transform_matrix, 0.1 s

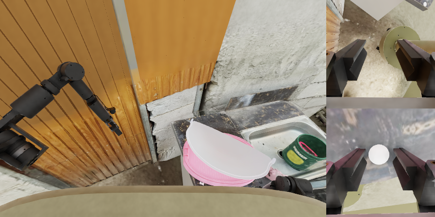R 309 -473 13, 0 0 -100, -14 -99 0, 37. L 550 231 377, -14 -37 -92, -80 -50 32, 41. Base. Camera 117 2 1018, 67 0 -74, 0 -100 0
right matrix: 0.990 -0.141 0.000 0.309 -0.141 -0.990 -0.003 -0.473 0.000 0.003 -1.000 0.013; gripper: 0.037
left matrix: 0.581 -0.802 -0.137 0.550 -0.781 -0.503 -0.369 0.231 0.227 0.322 -0.919 0.377; gripper: 0.041
base: 0.000 0.000 0.000

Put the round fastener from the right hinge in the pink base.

right matrix: 0.990 -0.139 0.001 0.309 -0.139 -0.990 -0.003 -0.473 0.001 0.003 -1.000 0.013; gripper: 0.033
left matrix: 0.581 -0.802 -0.137 0.550 -0.781 -0.503 -0.369 0.231 0.227 0.321 -0.919 0.377; gripper: 0.044
